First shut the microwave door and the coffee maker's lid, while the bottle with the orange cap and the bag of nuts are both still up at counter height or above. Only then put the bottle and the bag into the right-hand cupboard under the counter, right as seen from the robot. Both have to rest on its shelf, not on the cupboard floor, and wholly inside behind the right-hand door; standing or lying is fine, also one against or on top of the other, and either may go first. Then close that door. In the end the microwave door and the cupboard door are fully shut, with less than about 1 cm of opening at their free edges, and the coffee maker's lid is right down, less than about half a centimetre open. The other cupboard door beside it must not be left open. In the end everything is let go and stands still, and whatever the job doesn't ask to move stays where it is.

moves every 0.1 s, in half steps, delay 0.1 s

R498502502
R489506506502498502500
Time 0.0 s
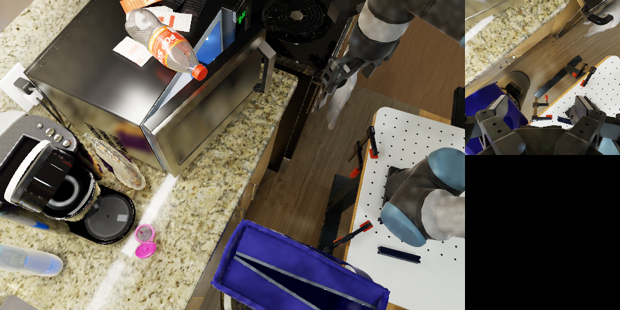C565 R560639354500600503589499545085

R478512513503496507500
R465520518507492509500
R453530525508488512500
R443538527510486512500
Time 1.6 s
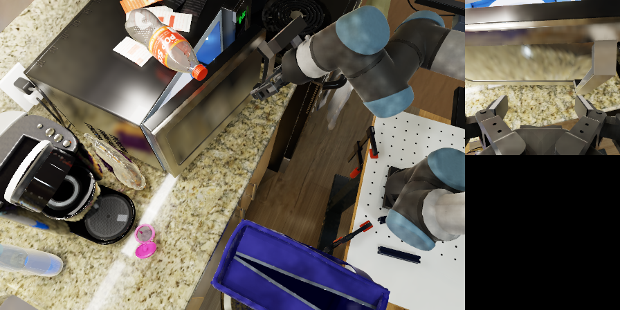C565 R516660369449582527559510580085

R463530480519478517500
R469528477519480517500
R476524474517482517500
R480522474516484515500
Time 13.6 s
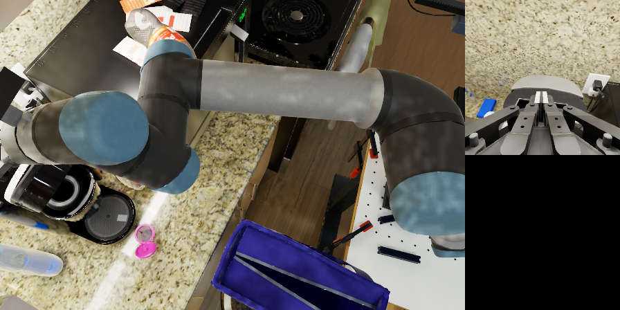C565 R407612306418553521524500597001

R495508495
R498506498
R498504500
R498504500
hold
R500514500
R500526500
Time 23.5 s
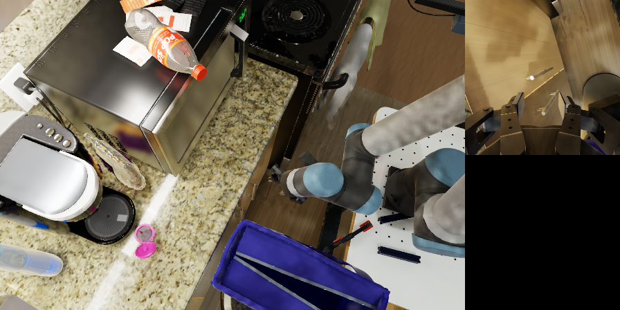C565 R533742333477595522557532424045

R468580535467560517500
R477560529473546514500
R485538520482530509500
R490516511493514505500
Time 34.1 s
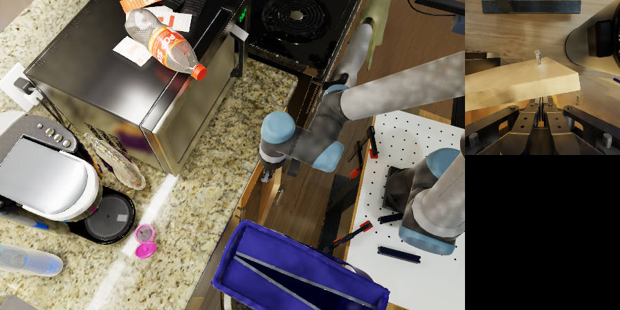C565 R530737341505600498465500406001

R508500499
R511500498498500498499
R512500498
R514502498
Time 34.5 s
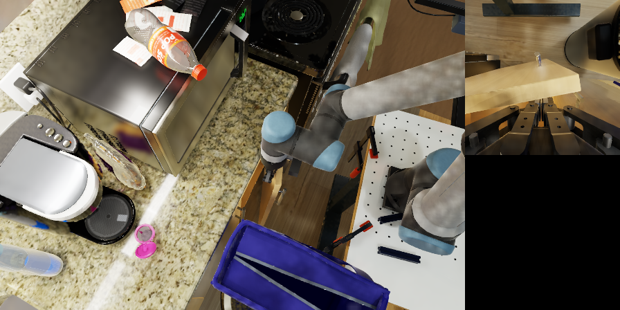C565 R532737341507600497466499406001

R516500499
R519500497
R523498496
R525500496
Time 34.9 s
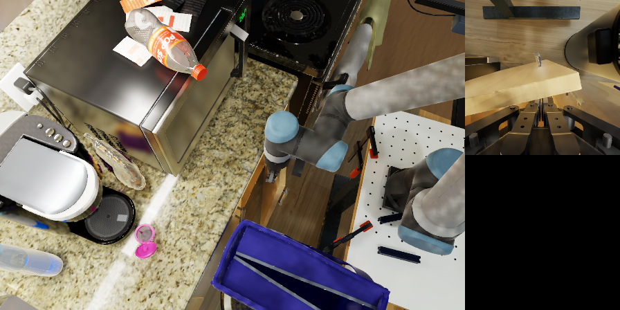C565 R535737341507600497466499406001

R528500501500498500499
R532500503502494500499
R526500504
R526500504500494500499
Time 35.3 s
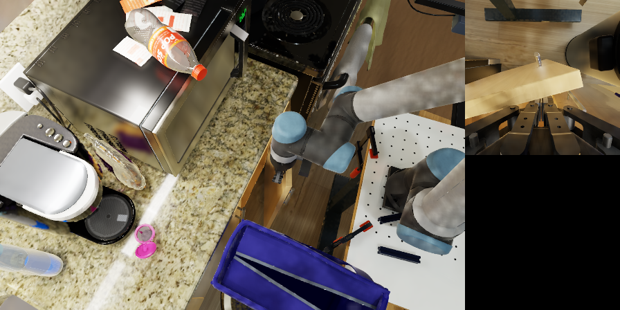C565 R539737341507600498468500405001

R527500509500494500499
R535500510500492500499
R535500512500492500499
R527500509
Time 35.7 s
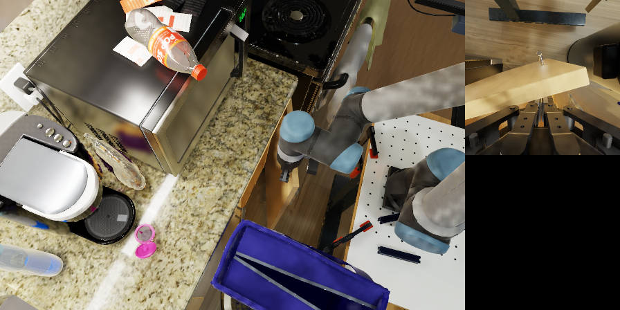C565 R544737343507600498472500404001

R527500511500494500499
R529500509500494500499
R532500513500492500499
R532500513500492500499
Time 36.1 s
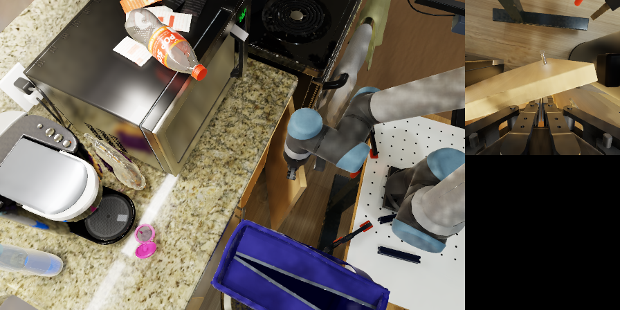C565 R549737344507600498476500403001

R525500510
R525500510500494500499
R526500512500494500499
R532500515500492500499
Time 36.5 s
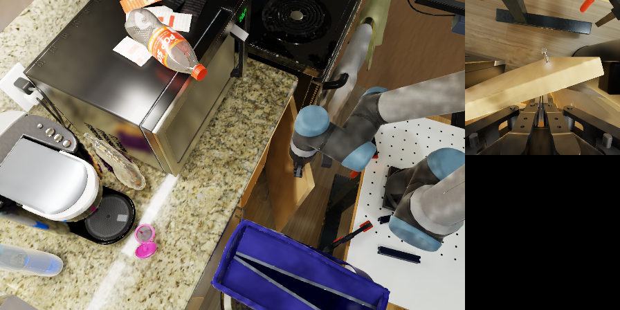C565 R553737347507600498480499402001

R532500515500492500499
R523500510
R522500512500494500499
R524500514502494500499
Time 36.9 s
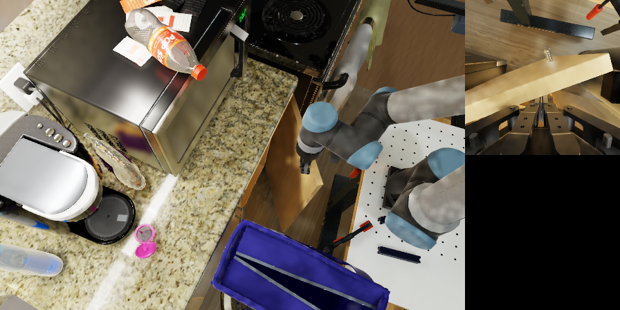C565 R557737349507600498484499401001

R529500519502492500499
R529500519500492500499
R529500519500492500499
R529500519500492500499
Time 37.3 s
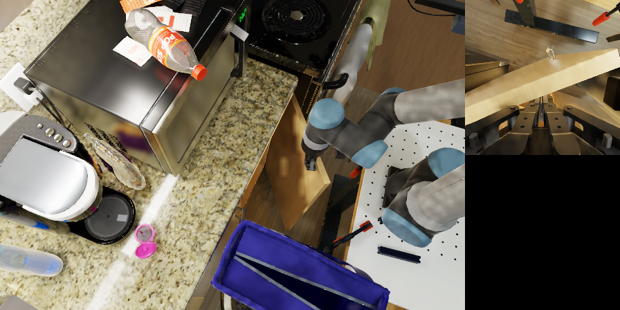C565 R562737352507600499489500401001

R529500519500492500499
R527500519500492500499
R527502521500492500499
R527502521500492500499
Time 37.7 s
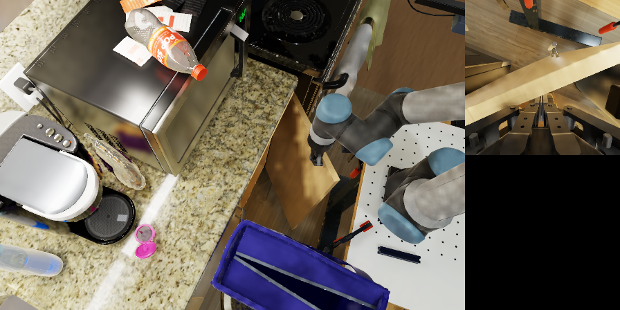C565 R567737356506600500494500400001

R527502523500490500499
R525500518500492500499
R523500520500492500499
R523500522500492502499
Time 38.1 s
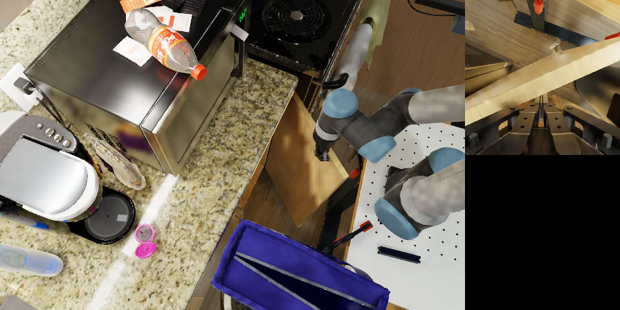C565 R571737360506600500499500400001

R524500524500490500499
R523500520500492500499
R521500520500492500499
R521502522500492500499
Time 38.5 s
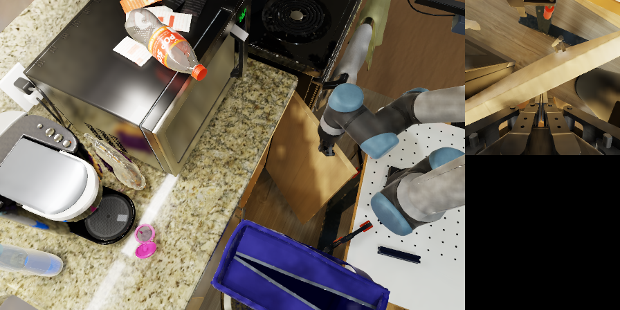C565 R574737364506600500505500400001

R517502519500492500499
R513502518500494500499
R513500516500494500499
R505478507499500504499
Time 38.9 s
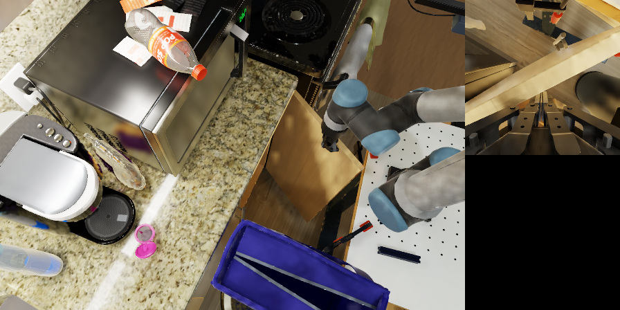C565 R577737368506600501509500400001

R495454495499504508499
R483422483500510514499
R479406482499512516499
R486432489500510512499
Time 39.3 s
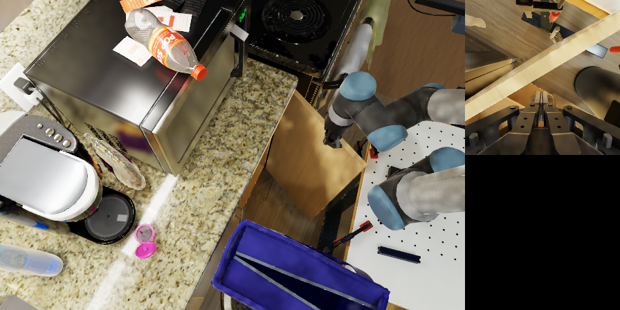C565 R575726366499600500505500400001

R492468499499504506499
hold
hold
hold
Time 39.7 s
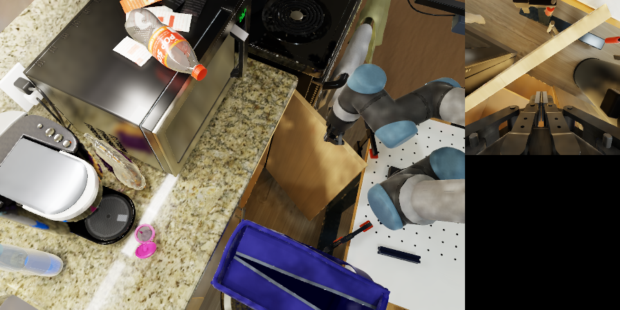C565 R574722365497600499504499400001

hold
R476470498502506502514
R452442494503514505500
R426412492505520509507
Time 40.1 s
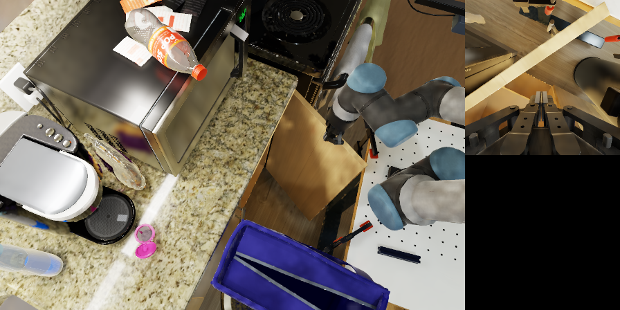C565 R571718365495600500500500400012

R420406491504520511500
R416400490504520511500
R418402491504520511504
R418402491505520509509
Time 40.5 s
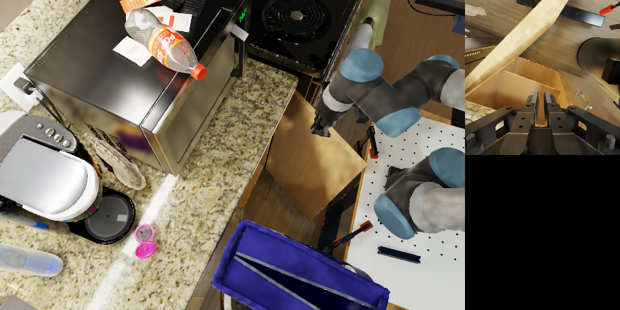C565 R557701363489599504487502401008

R418402491502520511509
R416402490503520509509
R418402491502522511505
R419402489505522509509
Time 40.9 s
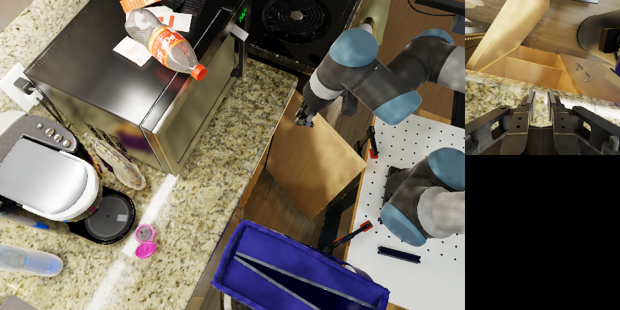C565 R542683362484598508474503404021

R419402489504522511505
R419402489505520509509
R418402491505520509505
R418402491505520509509
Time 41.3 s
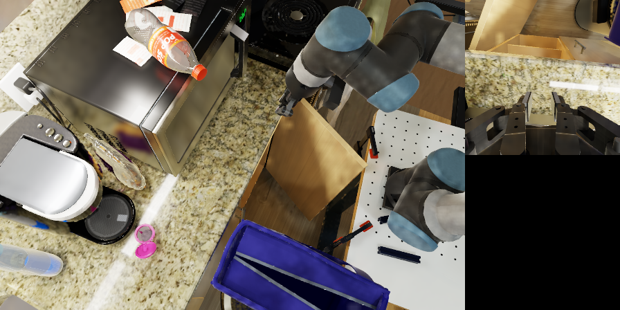C565 R527665360479597513461504408030

R418404491502520511505
R418404491502520511509
R418402491503520509505
R418402491505522509509
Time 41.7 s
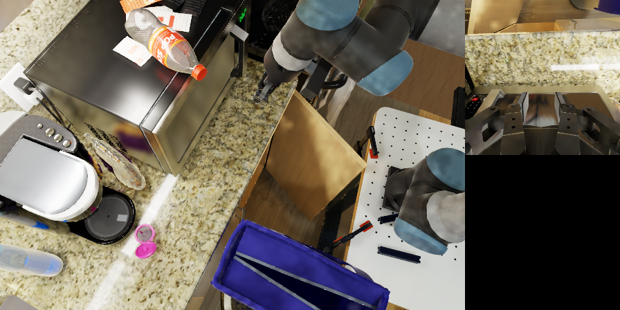C565 R513647359475595517449502414039

R418404491505522509505
R419404489505522509509
R419404489505520509505
R418404491505520509509
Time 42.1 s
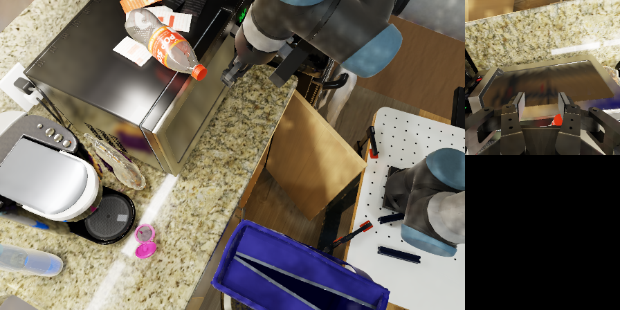C565 R498630357472593524438501422048

R418404491504520511505
R446440493501514506505
R476474496500506502500
hold
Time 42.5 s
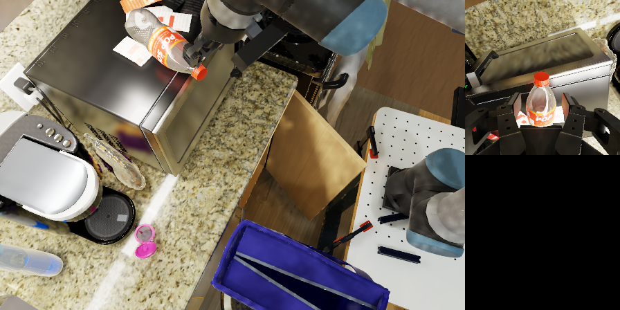C565 R488618356471592527431499428053

hold
hold
hold
R498514502
R495524503
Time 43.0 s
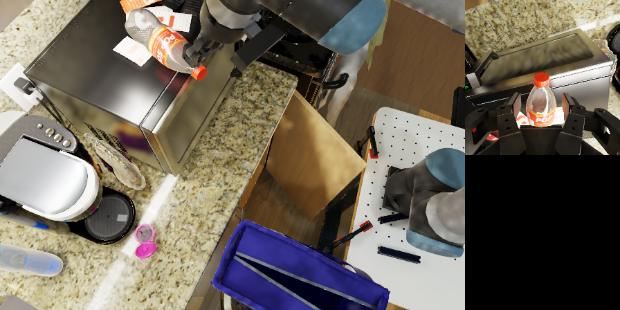C565 R488618356471592527431500428053

R495534505
R495534507
R495528507
R495528507
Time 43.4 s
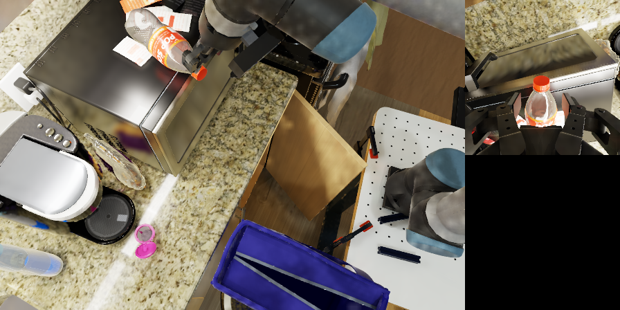C565 R487623357471592528431500428053

R495530505500498500500
R495538507
R495538507
R497530506
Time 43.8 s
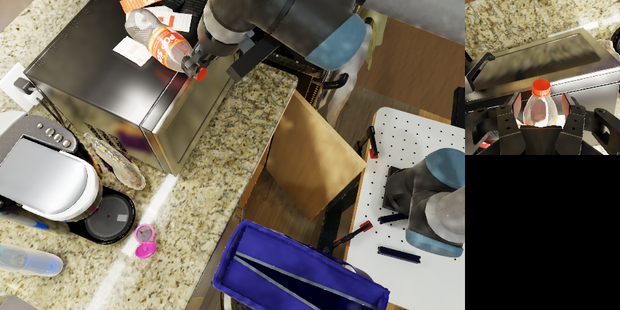C565 R485628358470591528432500427053

R495530505
R495530507
R495532507
R494532509
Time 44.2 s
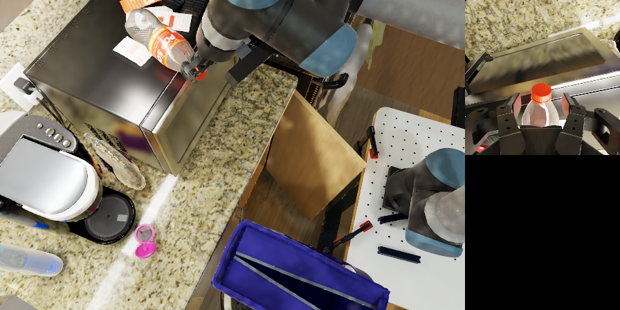C565 R485632360470591528432500427053

R492534509
R492532509
R493530507
R493530507
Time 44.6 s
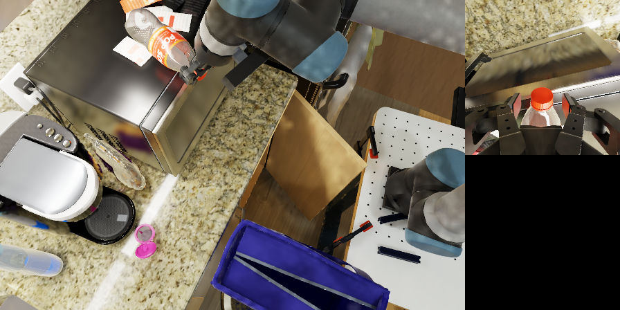C565 R483636361470591528432500427053

R495524505500500500491
R500516502500500500491
R502508500500500500492
R502506500
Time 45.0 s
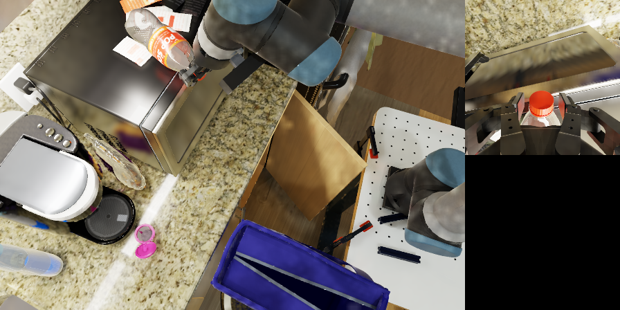C565 R482639361470591528432500427045

hold
hold
hold
hold
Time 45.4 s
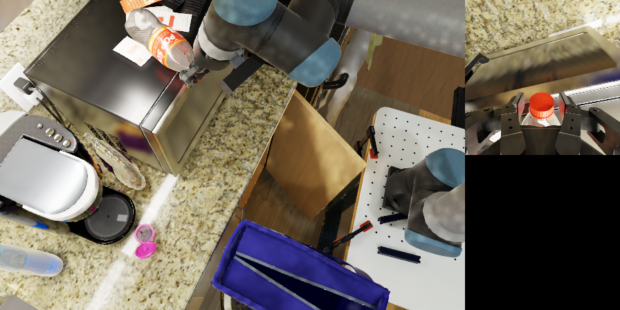C565 R482640362470591528432500427045

hold
hold
R500498500500500500460
R500498500500500500460
R500500500500500500460
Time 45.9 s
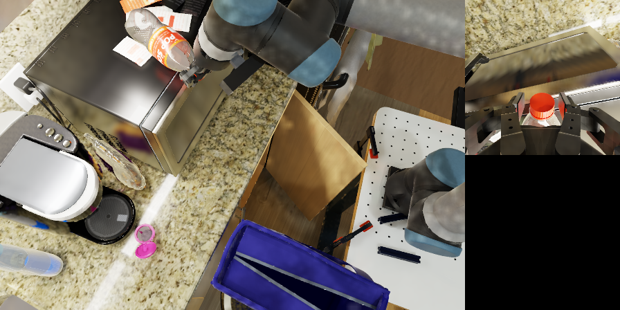C565 R483640362470591528432500427031

R500498500500500500469
R500498500500500500471
R500498500500500500471
R500498500500500500471
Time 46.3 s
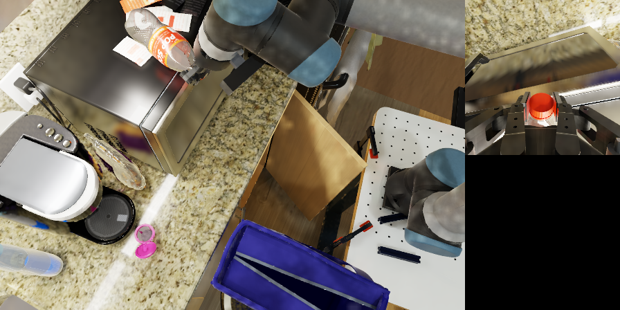C565 R483640361470591528432500427029

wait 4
R500482500
R502462500500498500490
R523450496503486496490
R544450493503474494490
R563450488506464491490
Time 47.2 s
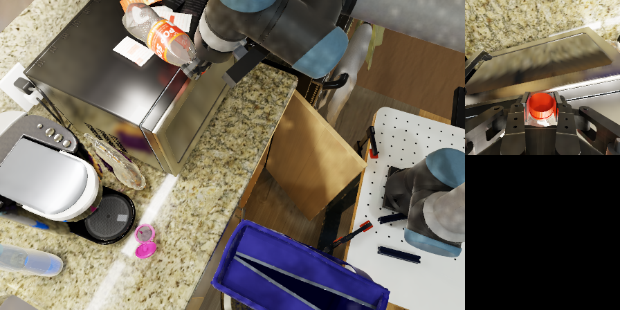C565 R486632361470592526437502422029

R569450487506462491490
R573454486506460489490
R573456486506460491490
R571456485506460489490
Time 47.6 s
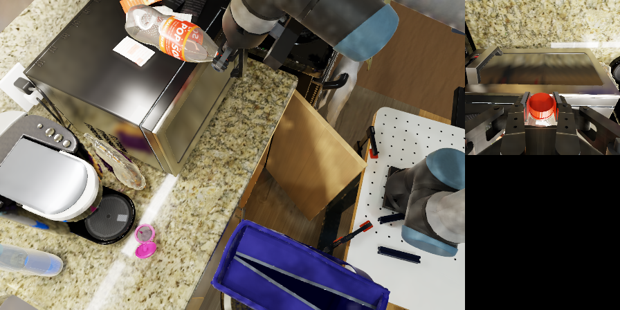C565 R498623359469593522458508410029

R573456486506460489490
R573456488506460489490
R573454488506460491490
R571450487506460491490
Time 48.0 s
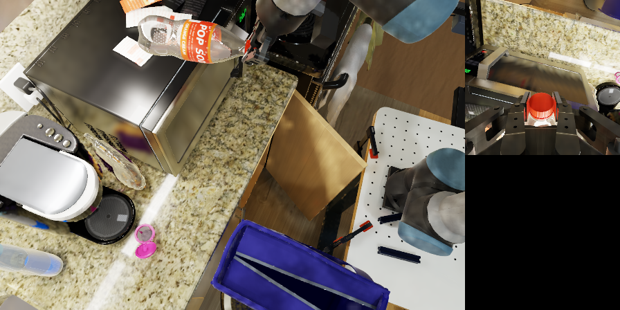C565 R511615356470594518483513402029

R571450485506460491490
R571450487506460491490
R571450485506460491490
R546466491503476494490
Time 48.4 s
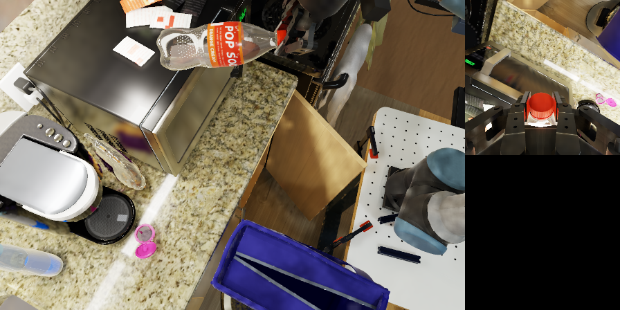C565 R524606354472595514508517402029

R519484495502490498490
hold
hold
hold
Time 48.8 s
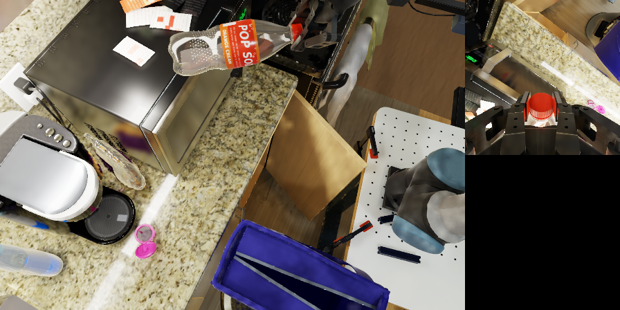C565 R527604353472595514513518402029

hold
R502512502501498496490
R504538503504494490490
R508576503511486482490
R514618502517478472490
R524650500522472463490
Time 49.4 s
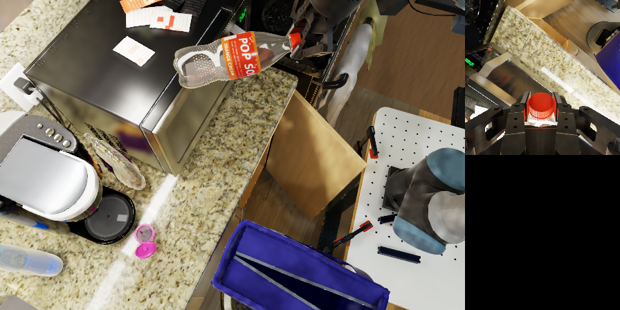C565 R528615354480596517521522405029

R539674496526466456490
R554690493531460450490
R569698489533454447490
R584698485534450443490
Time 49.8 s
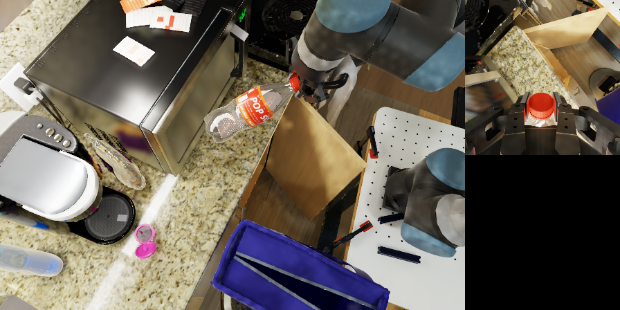C565 R537648353503595532550527417029

R598688484534448441490
R610672484536446441490
R618654487536446443490
R619632489533448447490
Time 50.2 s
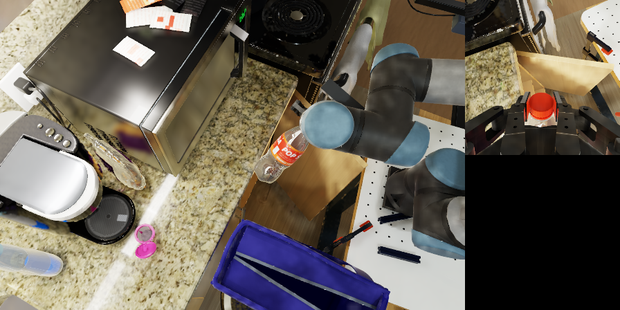C565 R556679350520580556581518445029

R615608493531454450490
R604584495528460456490
R588562496524466463490
R567544499519474471490
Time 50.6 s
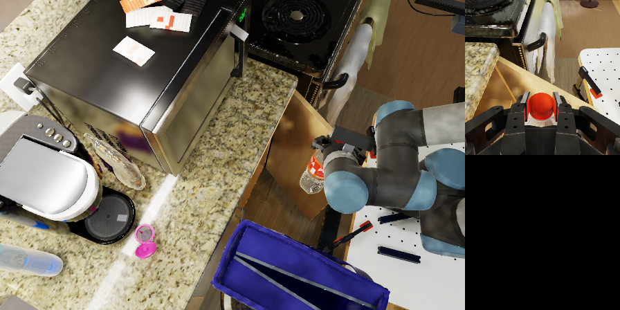C565 R575696350523562575595500470029

R543526499511482482490
R520512499506492491490
R506504499
hold
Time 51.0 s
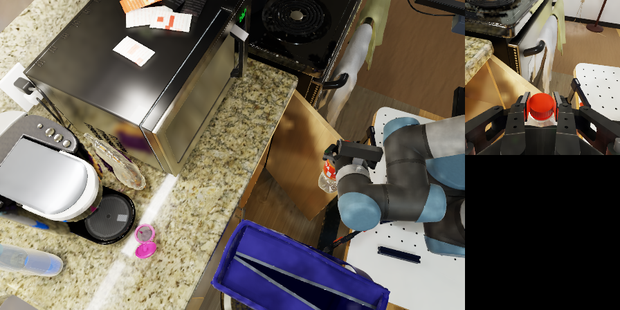C565 R580699349522556580597494477029

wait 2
R498502502
R487508504
R472518508
R455530513
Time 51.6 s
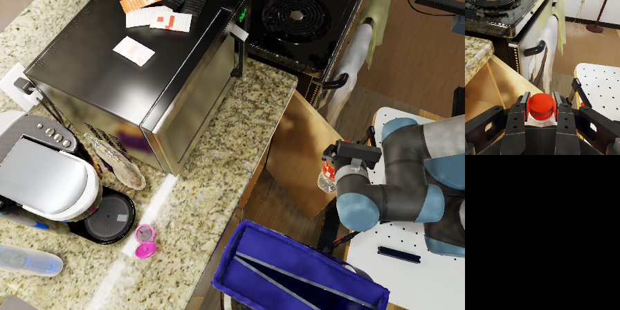C565 R578701350522556580597494477029

R442540519
R431552523
R426564528
R424578530
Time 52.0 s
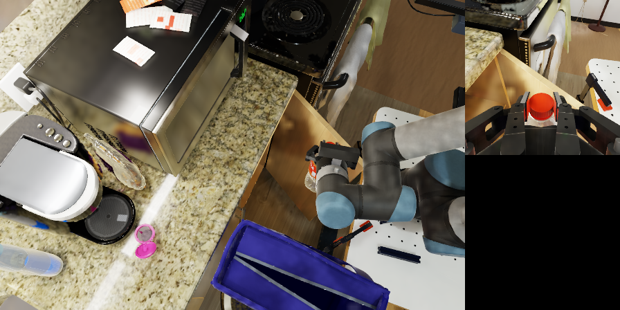C565 R567710353522556580597494477029

R427592535
R433604536500498498490
R443616537
R455624537
